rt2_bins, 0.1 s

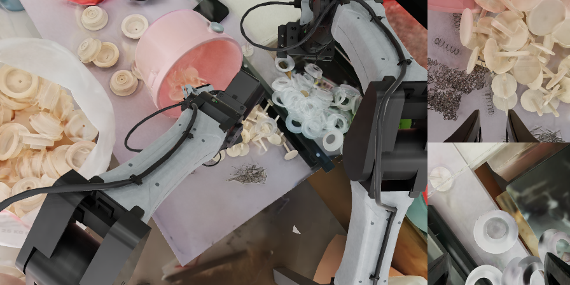R 536 -251 109, 27 10 -96, -9 -99 -13, 73. L 355 -36 98, 22 7 -97, 24 -97 -1, 22. Camera 154 -26 775, 27 -2 -96, -10 -99 0

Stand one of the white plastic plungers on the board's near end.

0 129 128 126 128 128 128 67 129 128 126 128 128 128 201
